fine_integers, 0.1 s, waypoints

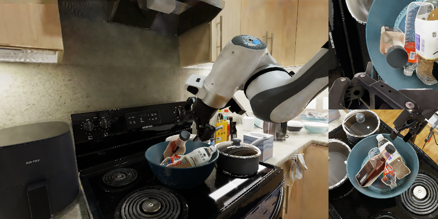R 594 80 232, 68 -12 -73, -72 12 -69, 88. Camera 179 481 392, 81 -57 -14, -58 -81 -4
59435,7964,23202,-16384,19513,-7790,8820

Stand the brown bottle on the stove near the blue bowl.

60084,7899,22580,-16338,19414,-7885,7841
